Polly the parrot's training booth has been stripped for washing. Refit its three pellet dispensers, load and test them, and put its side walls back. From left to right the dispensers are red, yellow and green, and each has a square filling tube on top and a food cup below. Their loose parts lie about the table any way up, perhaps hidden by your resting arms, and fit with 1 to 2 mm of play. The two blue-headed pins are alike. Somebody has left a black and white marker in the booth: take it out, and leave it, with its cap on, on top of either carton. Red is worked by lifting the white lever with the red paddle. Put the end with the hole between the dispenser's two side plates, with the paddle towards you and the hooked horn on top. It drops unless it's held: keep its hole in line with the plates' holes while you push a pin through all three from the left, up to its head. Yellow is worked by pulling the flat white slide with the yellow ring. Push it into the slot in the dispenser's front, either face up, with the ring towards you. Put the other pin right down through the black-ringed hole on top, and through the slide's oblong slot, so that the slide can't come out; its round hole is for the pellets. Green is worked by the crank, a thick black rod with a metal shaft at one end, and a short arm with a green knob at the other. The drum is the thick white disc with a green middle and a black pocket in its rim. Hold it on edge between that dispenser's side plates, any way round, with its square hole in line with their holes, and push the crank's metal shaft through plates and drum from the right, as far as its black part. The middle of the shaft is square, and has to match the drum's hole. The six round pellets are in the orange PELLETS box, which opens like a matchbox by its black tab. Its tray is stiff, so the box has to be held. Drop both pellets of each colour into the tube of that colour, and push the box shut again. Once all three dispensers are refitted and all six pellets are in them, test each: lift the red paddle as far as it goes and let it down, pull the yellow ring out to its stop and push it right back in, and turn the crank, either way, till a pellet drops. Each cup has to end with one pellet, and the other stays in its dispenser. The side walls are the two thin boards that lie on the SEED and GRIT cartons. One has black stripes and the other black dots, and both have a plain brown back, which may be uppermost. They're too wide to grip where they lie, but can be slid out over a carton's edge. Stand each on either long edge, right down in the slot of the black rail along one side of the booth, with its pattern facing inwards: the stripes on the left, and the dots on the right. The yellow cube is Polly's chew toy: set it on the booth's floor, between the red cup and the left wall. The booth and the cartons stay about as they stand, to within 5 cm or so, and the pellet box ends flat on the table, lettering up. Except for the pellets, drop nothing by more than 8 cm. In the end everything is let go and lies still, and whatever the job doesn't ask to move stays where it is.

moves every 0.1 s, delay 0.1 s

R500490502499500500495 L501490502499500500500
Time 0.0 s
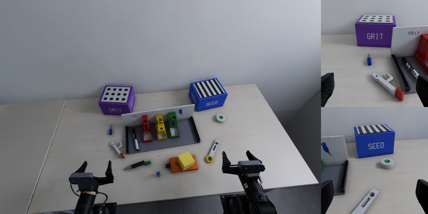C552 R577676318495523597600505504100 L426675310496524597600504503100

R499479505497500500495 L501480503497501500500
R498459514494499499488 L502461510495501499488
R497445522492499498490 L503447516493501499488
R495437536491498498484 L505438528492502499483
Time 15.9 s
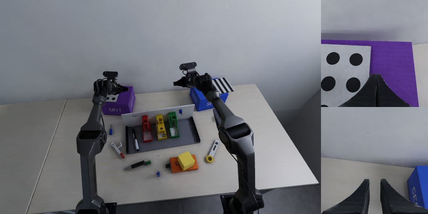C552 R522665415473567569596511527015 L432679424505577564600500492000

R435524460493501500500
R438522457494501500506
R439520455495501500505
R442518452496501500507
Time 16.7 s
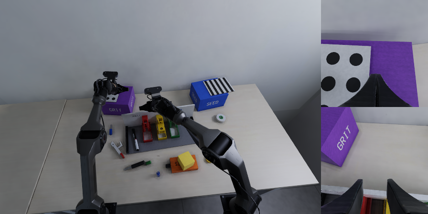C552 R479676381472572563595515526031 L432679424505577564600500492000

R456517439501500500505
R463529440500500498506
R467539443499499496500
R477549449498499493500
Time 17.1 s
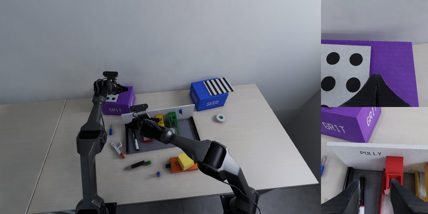C552 R465683360470572563595515528038 L432679424505577564600500492000

R485558455497500490500
R494557463498500489500
R500551470498500489500
R504536480499500492505
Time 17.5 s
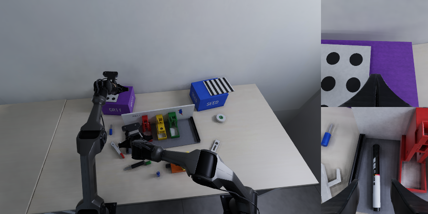C552 R460698345475575561595508530038 L432679424505577564600500492000

R505525488500501494505
R505516495500501496500
R506512499500501496500
R506510501500501496500
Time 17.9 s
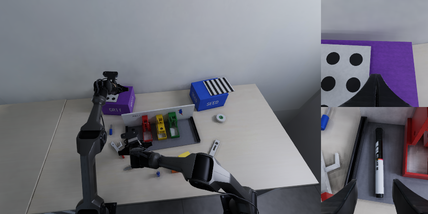C552 R460702342476576560595506530042 L432679424505577564600500492000

R506510501500501496500
R506510501500501496500
R505509501500500497500
R505508501500500497500
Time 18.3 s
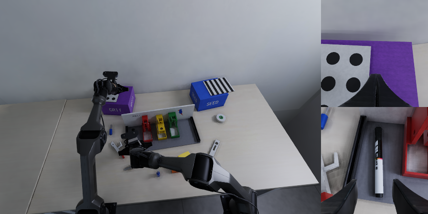C552 R460702342477576560595506530042 L432679424505577564600500492000

R505507501
R505506501
R504506501
R504506501
R504506501
R504506501
R504506501
R504506501
R504506501
R503505501
R503503501
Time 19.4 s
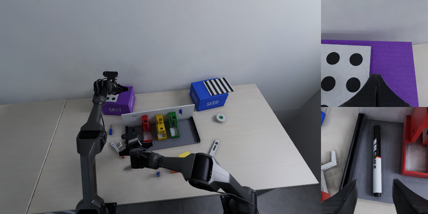C552 R461704342478576560595504530042 L432679424505577564600500492000

R502501501
hold
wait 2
R499509507
R498517514
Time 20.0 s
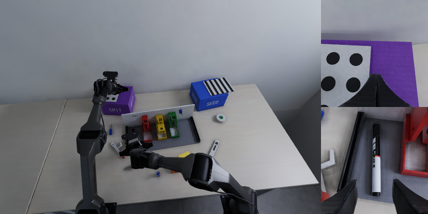C552 R461705342478577560595503530042 L432679424505577564600500492000

R495522519500501499500
R494520522
R493514519
R493510516
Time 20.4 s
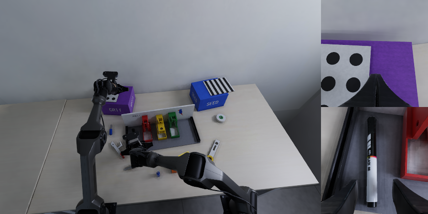C552 R461714347482578560596500528042 L432679424505577564600500492000

R493507514
R493504512
R494503511
R494502510
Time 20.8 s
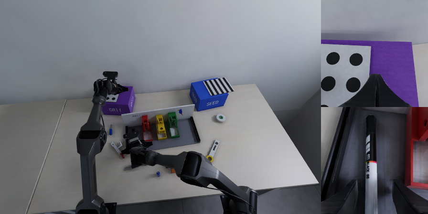C552 R460717349482578560596500528042 L432679424505577564600500492000

R494501510
R494500509
R495499508
R496501508
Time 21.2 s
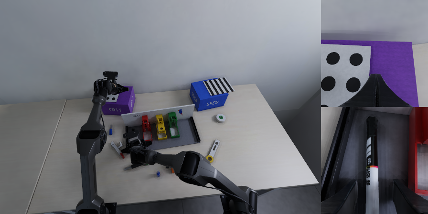C552 R459718351481577560596501528042 L432679424505577564600500492000

R496501506
R497500505
R498500504
R498501504
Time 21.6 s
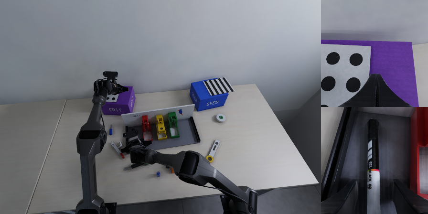C552 R459718352481577561596501528042 L432679424505577564600500492000

R498501504
R498501504
R498500504
R498500504
R499501503
R499501502
R499501502
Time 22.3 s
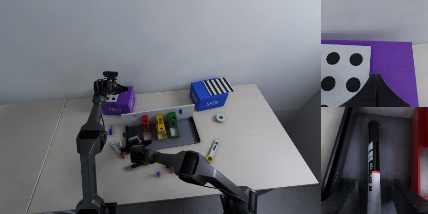C552 R459718352480577561596502529042 L432679424505577564600500492000

R499501502
R499500502
R499500502
R499500502
R499501502
R499500502
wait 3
R499501501500500501460
R500500501500500501460
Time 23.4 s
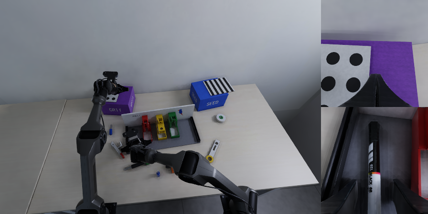C552 R458718353480577561596502529028 L432679424505577564600500492000

R501501500500500500472
R502501500500501500487
R501501500500501500487
R501501500500501500487
R502495500
R502490500
R502482500
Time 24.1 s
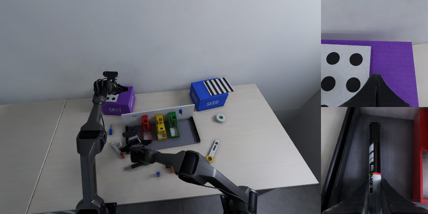C552 R458718353479577561595502530013 L432679424505577564600500492000

R501474500
R500471500
R499471500
R500477500
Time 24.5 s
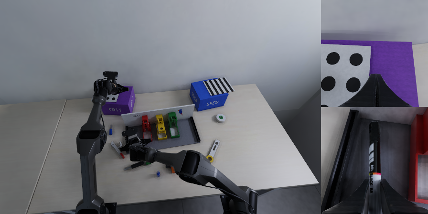C552 R458714353480577560595501530013 L432679424505577564600500492000

R500484500
R500488500
R500489500
R500489500
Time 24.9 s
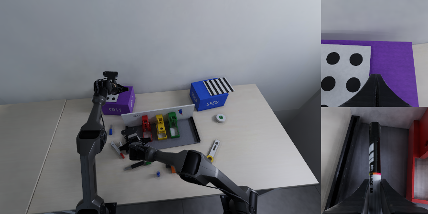C552 R458713353480577560595501530013 L432679424505577564600500492000

R500489500
R500489500
R500489500
R500489500
R500490500
R500494500
R500497500
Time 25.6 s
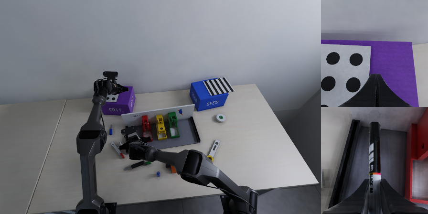C552 R458710353480577561596502529013 L432679424505577564600500492000

hold
hold
R502487501
R505474502
R513461505501500502490
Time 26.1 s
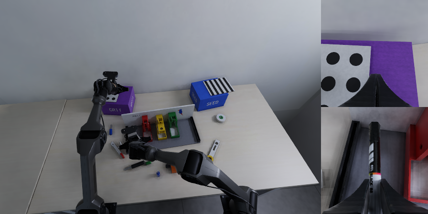C552 R459708353480577561596502529013 L432679424505577564600500492000

R520452508501500503490
R528452508501501503490
R532456506501501502490
R534460503501501502490
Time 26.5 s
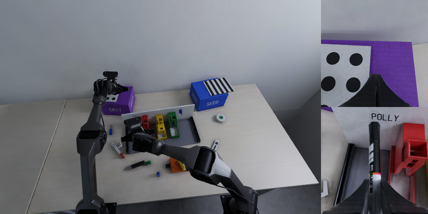C552 R466690356477575562596506528013 L432679424505577564600500492000

R535461501
R537463500501500502490
R538464500
R541468503500500501490
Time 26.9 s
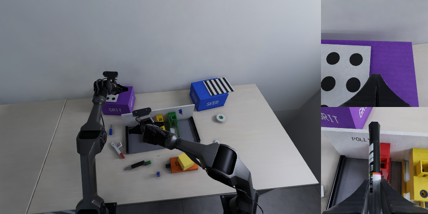C552 R478675357476573564596509526013 L432679424505577564600500492000

R542471507500500501490
R541478512
R538484516500500499490
R529491515
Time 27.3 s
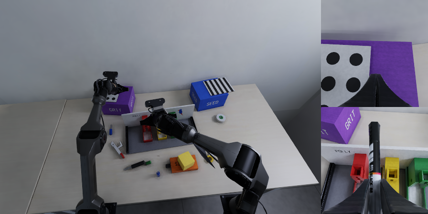C552 R492665362476573564596510524013 L432679424505577564600500492000

R527494518499499499490
R527496521499499499490
R524497521499499499490
R525494522
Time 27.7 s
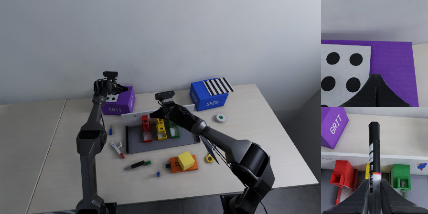C552 R503663369479575563597508523013 L432679424505577564600500492000

R527490523501499500490
R524490521
R526488521
R528488521502499500490
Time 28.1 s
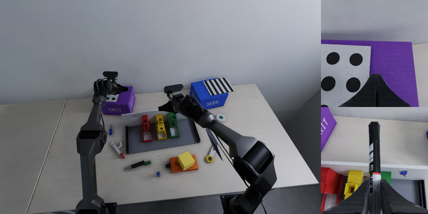C552 R512661376480576562597507523013 L432679424505577564600500492000

R525488519
R527487519503499500490
R530487519503499500490
R528488517503499500490
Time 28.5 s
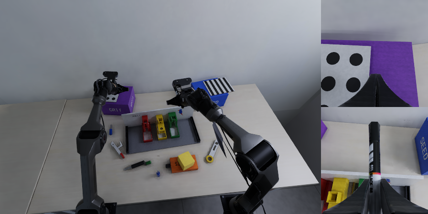C552 R523658382480575563597507522013 L432679424505577564600500492000

R529487517504499500490
R530486516504498500490
R528487515504498500490
R529488518505499500490
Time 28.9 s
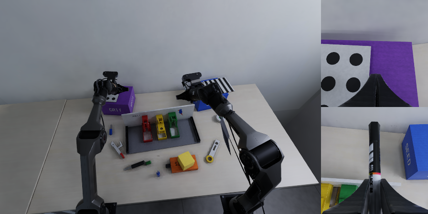C552 R534655388481575564597505523013 L432679424505577564600500492000

R530491521505499500490
R527493521505499500490
R525500526504499500490
R522509531502499499490
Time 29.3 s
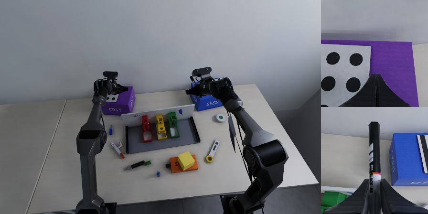C552 R544652393481572567597504523013 L432679424505577564600500492000

R518513531
R515520532500499499490
R512524534499499499490
R509523531
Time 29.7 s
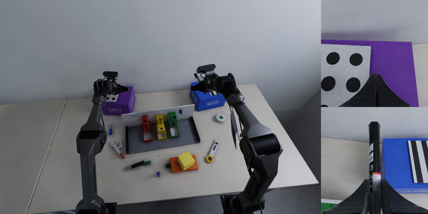C552 R550657403482573566597502524013 L432679424505577564600500492000

R510527530499500500490
R510530529498500500490
R509527527
R510530527499500500490
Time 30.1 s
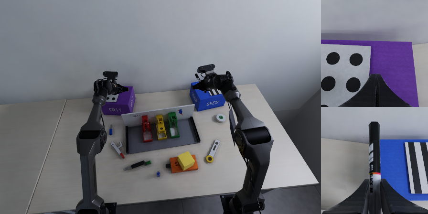C552 R554666412483575564597502523013 L432679424505577564600500492000

R511533527499500500490
R511529524499500500490
R511530523
R510528521500500500490
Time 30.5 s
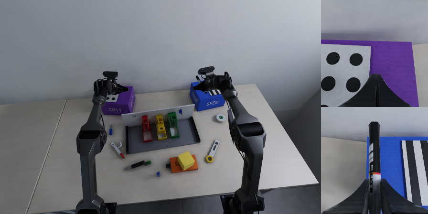C552 R558676418483577562597502523013 L432679424505577564600500492000

R509526519
R505517514
R502515510
R500514507
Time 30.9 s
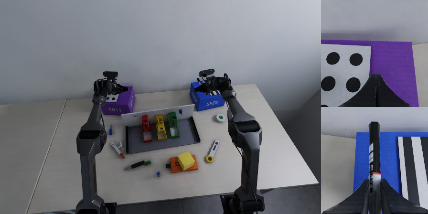C552 R560683422484578561597502523013 L432679424505577564600500492000

R499515506501500501490
R500518504
R500518503
R500518503
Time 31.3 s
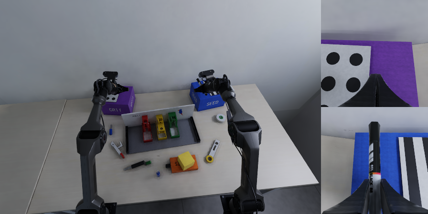C552 R560685423483577561597502524013 L432679424505577564600500492000

R499515503
R499515503
R499516503
R499515502
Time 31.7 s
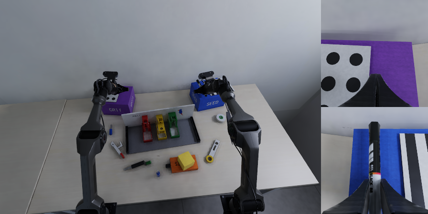C552 R560687423483577561597502524013 L432679424505577564600500492000

R499513502
R499510502
R499508502
R499508502
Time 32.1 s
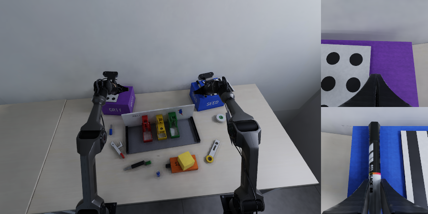C552 R560689423483577561597502524013 L432679424505577564600500492000

R499508502
R499507502
R499505501
R499502500
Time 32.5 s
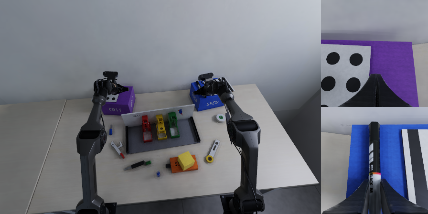C552 R560690424483577561597503523013 L432679424505577564600500492000

hold
hold
R499501500500499500521
R499501500500499500521
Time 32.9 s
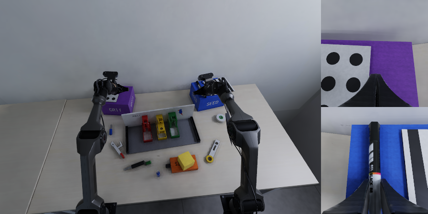C552 R560690424483577562597503523017 L432679424505577564600500492000

R500501500500500499515
hold
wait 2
R501495494
R502488488
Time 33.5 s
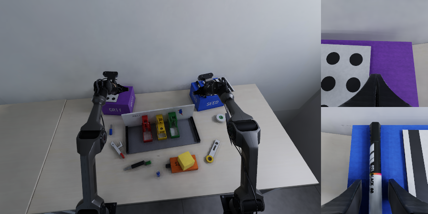C552 R560691424483577562597503523032 L432679424505577564600500492000

R503480483
R504473480
R504473483
R504477485
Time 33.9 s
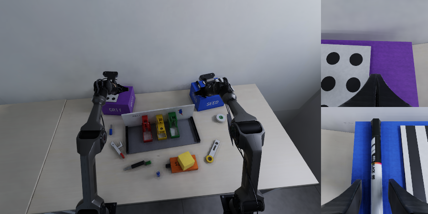C552 R561685418483577562597503523032 L432679424505577564600500492000

R503486490
R503493494
R502496496
R502497497
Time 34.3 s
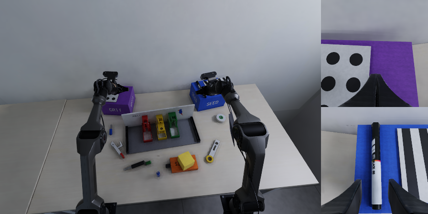C552 R561682416483577562597503523032 L432679424505577564600500492000

R502497497
R502496497
R502496497
R502496497
R502496497
R502495497
R502495498
R502495498
R502495498
R502495498 L499499488497495498514
R502495498 L498499476493491495508
R502495498 L497498457490484492510
R501496499 L496496445488479491505
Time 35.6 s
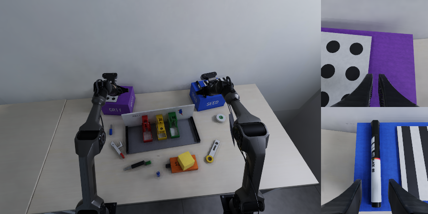C552 R562682416483577561597503523032 L431680417504581558600495501010

R500497499 L495498433488476491513
L494501427488475491510
L492508423488476493514
L491513422489476494510
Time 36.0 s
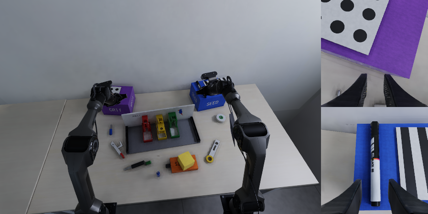C552 R562681416483577562597503523032 L430680393498589545595487529027

L490523424488478496511
L490531426487479498507
L491539433485482499508
L491544439485484500505
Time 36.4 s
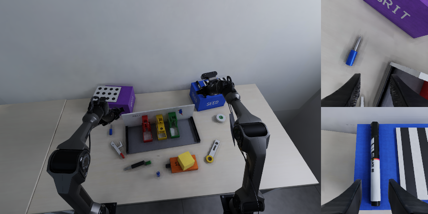C552 R562681416483577562597503523032 L427689367492595529584491553039

L492538450487487501505
L493531459489490501500
L495519472493494501500
L497512480496496501500
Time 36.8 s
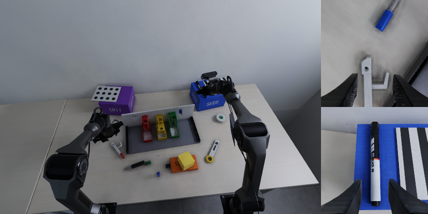C552 R562681416483577562597503523032 L425701352489598514577499564044

L498506489
L499503495
L499501498
L499501498
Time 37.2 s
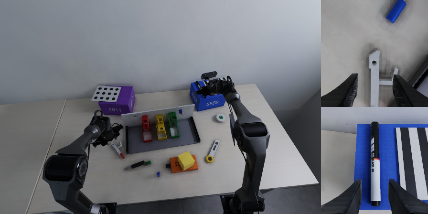C552 R562681416483577562597503523032 L425702350489599513576500565044

L499501498
L499501498
L499501498
L499501498
L500501498
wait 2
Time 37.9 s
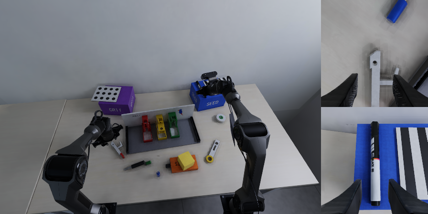C552 R562681416483577562597502523032 L425702349488598513576501565044

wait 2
L498510502
L497520504
L496528505
L495531505
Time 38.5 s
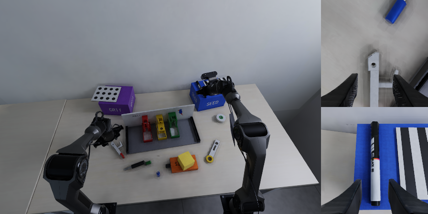C552 R562681416483577562597502523032 L425706350488598514576500565044

L496527504
L496522503
L495519502
L495516501
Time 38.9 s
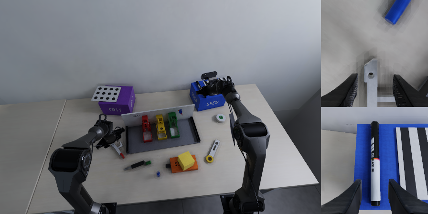C552 R562681416483577562597502523032 L425713352488598514577500564044

L495514501
L496513500
L496513500
L496511500
